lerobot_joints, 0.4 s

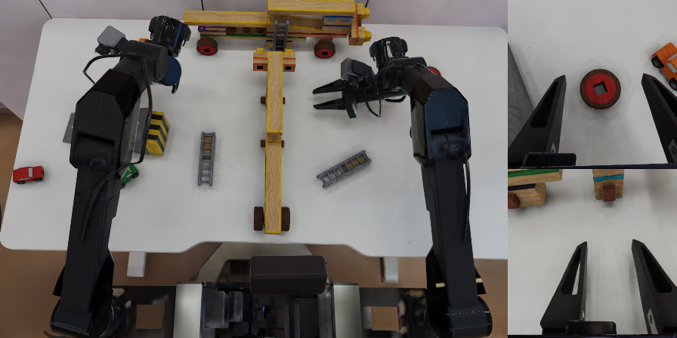R joints 7 162 -121 37 66 -70, 482 -120 36, -1 92 -39, 100 -3 -9, 38. L joints -15 146 -117 39 47 -66, 521 319 98, 41 63 -66, 85 -52 3, 63. Camera -1 33 954, 32 0 -95, 0 -100 0
{"right_j1.pos": 6.7, "right_j2.pos": 161.6, "right_j3.pos": -121.5, "right_j4.pos": 36.5, "right_j5.pos": 66.2, "right_j6.pos": -69.7, "right_grip.pos": 39, "left_j1.pos": -14.8, "left_j2.pos": 146.3, "left_j3.pos": -116.7, "left_j4.pos": 39.4, "left_j5.pos": 46.7, "left_j6.pos": -65.6, "left_grip.pos": 65}

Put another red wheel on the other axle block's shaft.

{"right_j1.pos": 7.3, "right_j2.pos": 163.6, "right_j3.pos": -123.9, "right_j4.pos": 34.5, "right_j5.pos": 67.3, "right_j6.pos": -70.4, "right_grip.pos": 38, "left_j1.pos": -14.3, "left_j2.pos": 148.0, "left_j3.pos": -116.3, "left_j4.pos": 37.2, "left_j5.pos": 47.7, "left_j6.pos": -64.2, "left_grip.pos": 65}
